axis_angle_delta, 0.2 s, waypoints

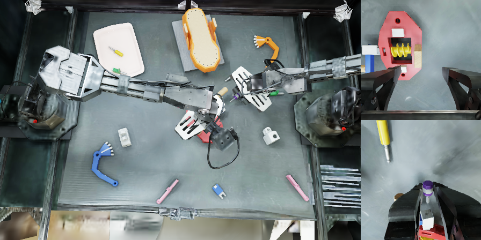R 66 -172 38, 20 16 -97, -72 -65 -25, 13. L -53 -24 107, 1 4 -100, -69 72 2, 65. Camera -284 22 937, 28 0 -96, 2 -100 1

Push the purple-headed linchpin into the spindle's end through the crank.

right position: -0.7 0.9 -0.1; rotation: -0.40 0.04 0.92 0.8; gripper: 0.0
left position: -0.3 -0.4 1.2; rotation: -0.78 0.22 -0.58 1.7; gripper: 6.5
